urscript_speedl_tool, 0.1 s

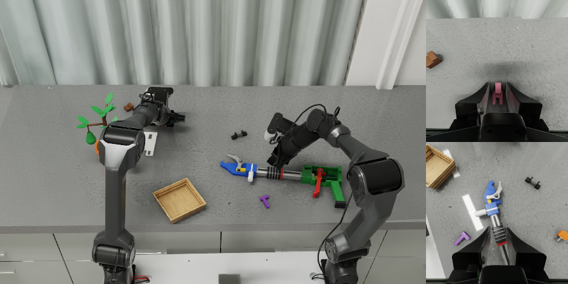R 182 973 934, -45 86 24, 44 -1 90, 27. L -156 1050 1175, 7 77 63, 99 -1 -10, 30. Camera 1065, 0 70 71, 100 0 0

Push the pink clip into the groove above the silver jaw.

speedl(in_tool([0.000, 0.000, 0.000, 0.00, 0.00, 0.00]), a=5) # right
rq_move(185) # right
speedl(in_tool([0.007, -0.014, -0.001, -0.01, -0.01, 0.04]), a=5) # left
rq_move(175) # left
